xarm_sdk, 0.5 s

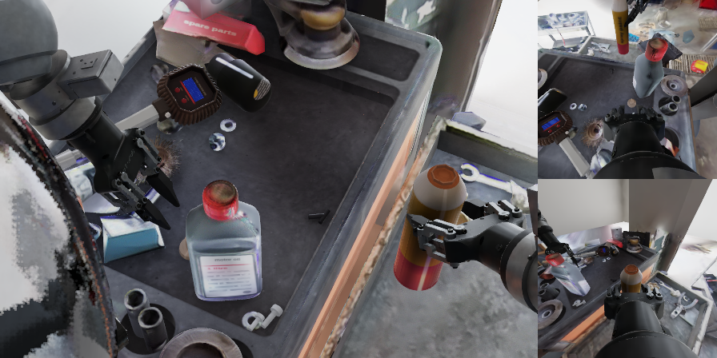R 526 35 120, 40 70 -59, 86 -51 -1, 59. L 361 307 56, 22 -45 -87, -90 -43 -1, 35. Camera 31 -119 790, 48 39 -79, 63 -78 0
right.set_servo_cartesian([525.7, 35.1, 120.3, -178.9, -53.8, 58.5])
right.set_gripper_position(489)
left.set_servo_cartesian([360.9, 306.5, 55.5, -179.2, -29.9, -64.9])
left.set_gripper_position(289)

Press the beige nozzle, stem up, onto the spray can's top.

right.set_servo_cartesian([531.3, 91.9, 171.2, -179.8, -54.4, 59.6])
right.set_gripper_position(147)
left.set_servo_cartesian([364.5, 285.8, 16.5, -179.4, -30.2, -64.7])
left.set_gripper_position(292)
